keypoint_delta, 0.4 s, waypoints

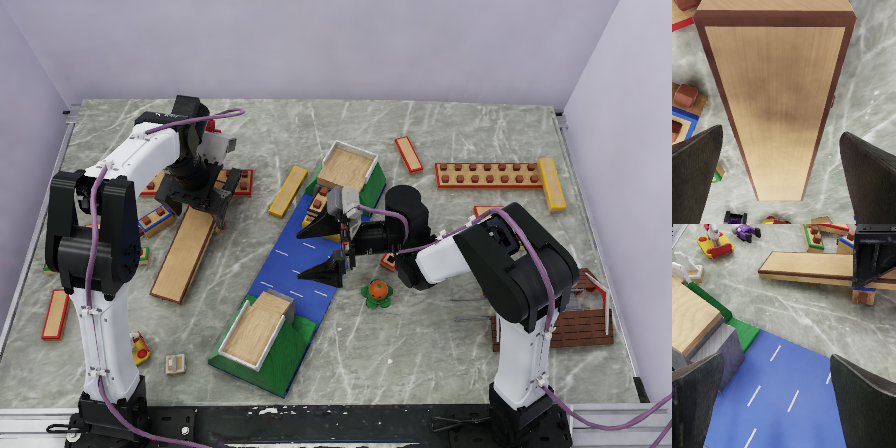R -32 859 467, -99 8 -5, -5 0 100, 78. L -236 919 584, 9 98 16, 95 -3 -31, 86. Camera 974, 3 85 52, 100 -3 0

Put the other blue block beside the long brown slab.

R500500500500500500500500500 L460456498514489492541497530
